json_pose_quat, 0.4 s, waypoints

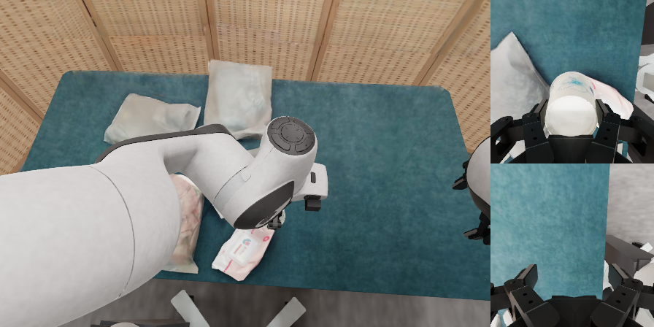R 314 -427 313, 0 0 -100, -100 -1 0, 85. L 340 -82 165, 1 0 -100, -100 -2 -1, 56. Camera 106 -37 859, 44 4 -89, 8 -100 0
{"right": {"position": [0.314, -0.427, 0.313], "rotation": [0.002, 0.711, -0.703, 0.000], "gripper": 0.085}, "left": {"position": [0.340, -0.082, 0.165], "rotation": [0.004, -0.714, 0.700, -0.001], "gripper": 0.056}}

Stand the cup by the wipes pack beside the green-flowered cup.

{"left": {"position": [0.356, 0.066, 0.168], "rotation": [0.001, -0.714, 0.700, -0.001]}}
